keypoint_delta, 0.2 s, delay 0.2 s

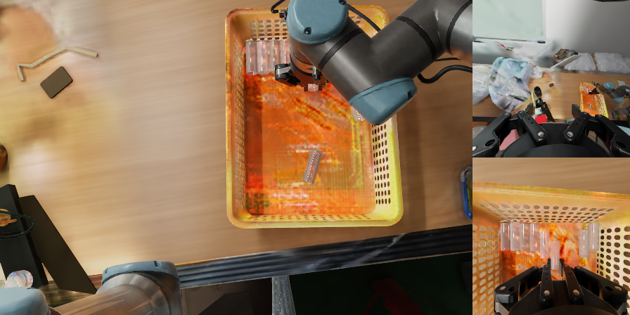R 14 882 271, 0 100 0, 100 0 2, 22. L -505 199 -36, -3 88 47, 99 -4 14, 88. Camera 906, -15 98 15, 99 15 0

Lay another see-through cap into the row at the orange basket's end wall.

R498504518518499501482499501
